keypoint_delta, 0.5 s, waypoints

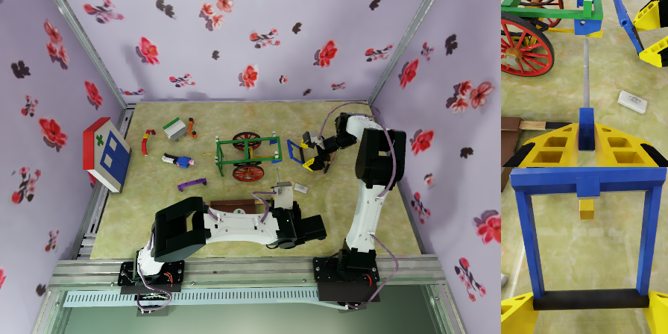R 206 797 514, -79 61 -4, -5 1 100, 79. L 98 739 312, 2 53 85, 99 -11 5, 11. Camera 847, 0 86 50, 100 0 0

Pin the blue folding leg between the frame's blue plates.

R501498501497501542502500461 L498504499479495503502491504
